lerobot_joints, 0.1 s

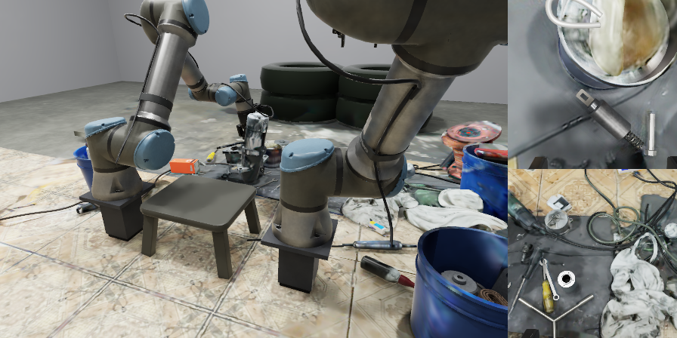R joints -72 -53 -111 -77 83 15, 373 -356 586, 51 1 -86, 2 -100 0, 87. L joints -93 -124 -103 -37 79 14, 624 80 142, 11 -22 -97, -31 -93 17, 78. Camera -655 -435 620, 85 34 -40, 37 -93 0
{"right_j1.pos": -72.1, "right_j2.pos": -53.2, "right_j3.pos": -111.2, "right_j4.pos": -77.3, "right_j5.pos": 82.7, "right_j6.pos": 14.8, "right_grip.pos": 100, "left_j1.pos": -93.2, "left_j2.pos": -123.9, "left_j3.pos": -102.6, "left_j4.pos": -37.5, "left_j5.pos": 79.2, "left_j6.pos": 13.9, "left_grip.pos": 89}

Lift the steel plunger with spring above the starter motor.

{"right_j1.pos": -72.1, "right_j2.pos": -53.2, "right_j3.pos": -111.2, "right_j4.pos": -77.3, "right_j5.pos": 82.7, "right_j6.pos": 14.8, "right_grip.pos": 54, "left_j1.pos": -93.3, "left_j2.pos": -124.6, "left_j3.pos": -102.2, "left_j4.pos": -37.8, "left_j5.pos": 79.1, "left_j6.pos": 11.3, "left_grip.pos": 47}
